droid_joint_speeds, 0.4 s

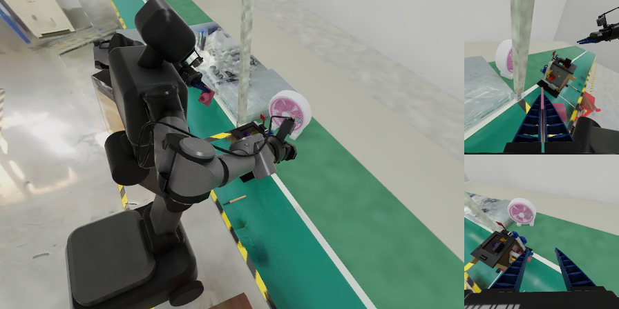R joints 77 -96 -60 -131 48 -7 47, 389 -293 322, 72 45 -54, 50 -86 -5, 55. L joints 32 61 14 -120 -44 -45 -18, 297 234 263, 55 -77 -31, -73 -63 27, 4. Camera -130 -892 1081, 31 62 -73, 90 -43 1

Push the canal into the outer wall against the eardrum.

[0.00, 0.00, 0.00, 0.00, 0.00, 0.00, 0.00, 0.47, -0.47, -0.28, -0.69, -0.46, -0.24, 0.82, -0.64, 1.00]
